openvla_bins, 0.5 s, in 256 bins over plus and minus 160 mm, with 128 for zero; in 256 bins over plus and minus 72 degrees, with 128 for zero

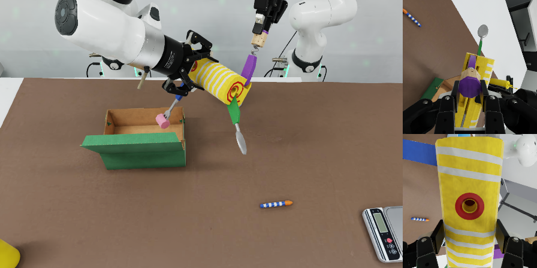R 16 -143 750, 68 15 72, 46 -85 -26, 68. L 132 -232 704, -32 93 17, -51 -2 -86, 30. Camera 896, 0 -59 -81

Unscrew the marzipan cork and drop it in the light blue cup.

127 130 128 128 128 128 81 127 128 128 157 43 114 0
